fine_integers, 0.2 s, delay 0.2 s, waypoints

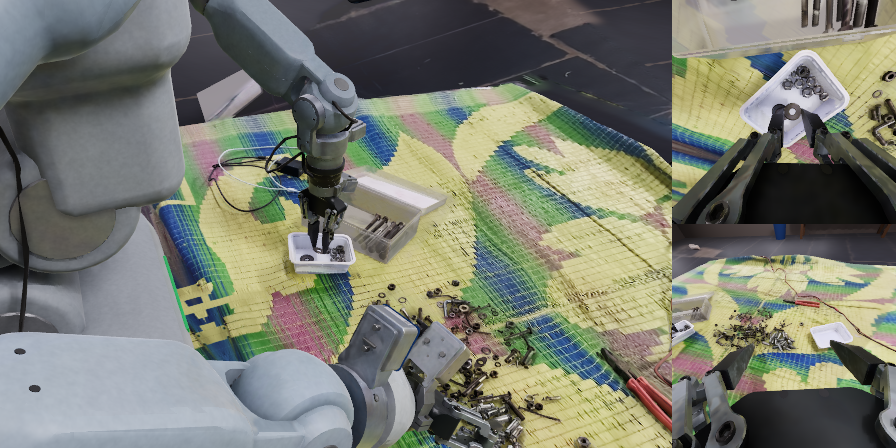R 295 -318 234, 77 24 -59, 29 -96 -2, 101. L 334 209 56, -7 2 -100, 47 -88 -5, 23. Camera -22 -692 809, 32 74 -59, 92 -40 0
29532,-31835,23385,-26465,-3798,-13471,10140,33389,20853,5554,-30098,-7561,930,2344

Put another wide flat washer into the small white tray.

29532,-31835,23385,-26465,-3798,-13471,10140,32839,21093,4154,-30044,-7542,1076,3336
